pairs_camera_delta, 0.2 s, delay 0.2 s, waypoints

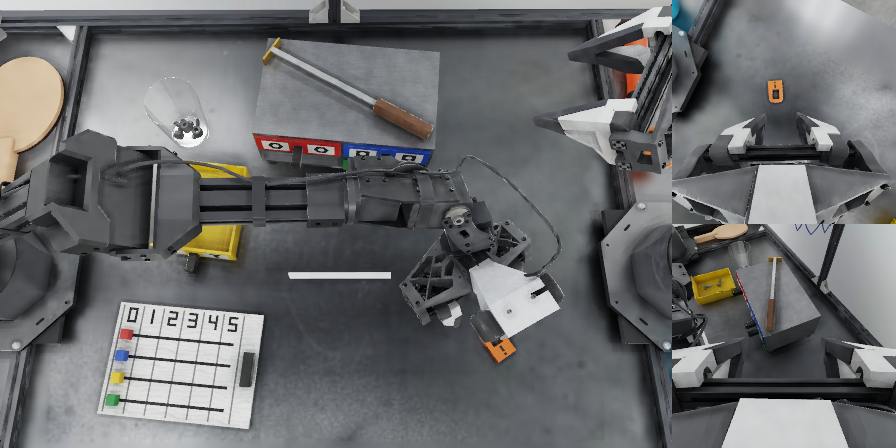R 224 -135 480, -68 -20 71, 50 -83 24, 76. L 177 109 630, 30 62 72, -86 50 -7, 50. Camera 688, -1 -29 -96

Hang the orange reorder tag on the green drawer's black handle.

R: position x=+0 y=+0 z=+1 rotation rx=-0.3 ry=+0.5 rz=+0.0 grip=-1 | L: position x=+20 y=+16 z=-1 rotation rx=-8.7 ry=+1.1 rz=-3.7 grip=+1
